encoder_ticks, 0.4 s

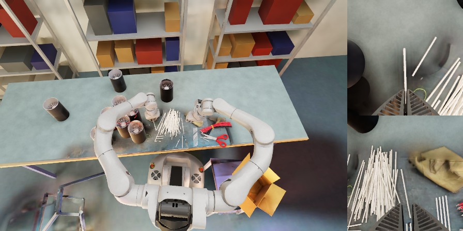R joints 22 -43 -114 -97 167 -31 -51, 554 -64 136, 21 25 -94, -1 -97 -26, 15. L joints -17 38 122 -80 -173 27 60, 586 201 53, 13 4 -99, 34 -94 1, 2. Camera -99 10 1364, 49 3 -87, 7 -100 1
2300,1555,748,939,3951,1694,1473,15,1852,2483,3431,1141,83,2356,2734,2

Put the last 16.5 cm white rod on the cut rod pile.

2300,1555,748,939,3951,1694,1473,16,1860,2382,3432,1225,99,2456,2671,0
